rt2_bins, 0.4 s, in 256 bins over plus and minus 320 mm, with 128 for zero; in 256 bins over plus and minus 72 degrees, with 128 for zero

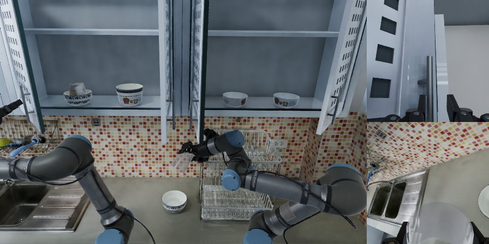R 322 -8 443, 49 69 -54, 20 -69 -70, 69. L 171 657 757, 1 -88 47, -100 -1 0, 28. Camera -774 10 1057, 93 -1 -37, -1 -100 0

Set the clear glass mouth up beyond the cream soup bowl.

0 138 137 126 127 123 122 170 128 128 128 128 128 128 173
